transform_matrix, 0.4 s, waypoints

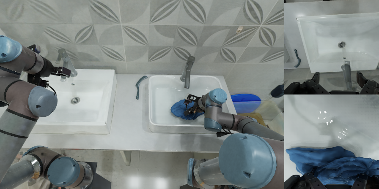R 408 -260 63, 26 15 -95, -50 86 0, 80. L 375 439 409, 47 2 -88, 0 100 3, 87. Camera -95 28 970, 56 3 -83, 5 -100 0
right matrix: -0.826 -0.503 0.256 0.408 -0.479 0.864 0.153 -0.260 -0.298 0.004 -0.955 0.063; gripper: 0.080
left matrix: -0.883 0.004 0.469 0.375 0.017 1.000 0.024 0.439 -0.468 0.029 -0.883 0.409; gripper: 0.087

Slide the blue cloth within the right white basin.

right matrix: -0.827 -0.503 0.250 0.407 -0.479 0.864 0.153 -0.260 -0.293 0.006 -0.956 0.056
